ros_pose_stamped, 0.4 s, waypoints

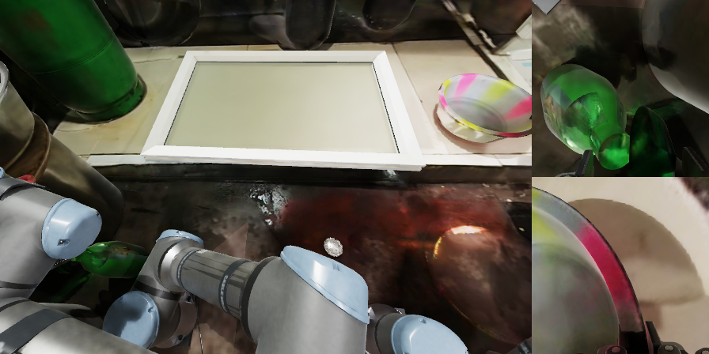R 664 -856 193, 37 12 -92, -48 -83 -30, 17. L 120 506 244, -17 30 -94, -68 65 33, 70. Camera 74 0 754, 49 7 -87, 7 -100 -4
right_pose: {position: {x: 0.6640, y: -0.8565, z: 0.1925}, orientation: {x: -0.942, y: 0.272, z: -0.163, w: 0.111}}
right_gripper: {position: 0.0168}
left_pose: {position: {x: 0.1196, y: 0.5060, z: 0.2437}, orientation: {x: 0.378, y: -0.909, z: -0.175, w: 0.021}}
left_gripper: {position: 0.0703}

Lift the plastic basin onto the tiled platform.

right_pose: {position: {x: 0.6649, y: -0.8560, z: 0.1936}, orientation: {x: -0.942, y: 0.272, z: -0.163, w: 0.111}}
right_gripper: {position: 0.0558}
left_pose: {position: {x: 0.1197, y: 0.5060, z: 0.2439}, orientation: {x: 0.378, y: -0.909, z: -0.176, w: 0.021}}
left_gripper: {position: 0.0298}
